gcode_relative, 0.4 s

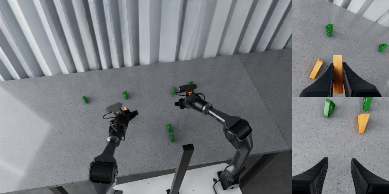R 407 -178 92, 52 -9 -85, -11 -99 4, 39. L 401 157 121, 79 -25 -56, -2 -92 38, 13. Camera -319 202 1206, 59 -12 -80, -21 -98 0

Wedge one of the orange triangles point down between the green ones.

T1 G91 G1 X43.9 Y-29.2 Z3.8 A0.3 B0.9 C-1.2 S40.3
T2 G91 G1 X-24.7 Y-50.3 Z2.9 A1.1 B9.7 C-3.9 S0.0
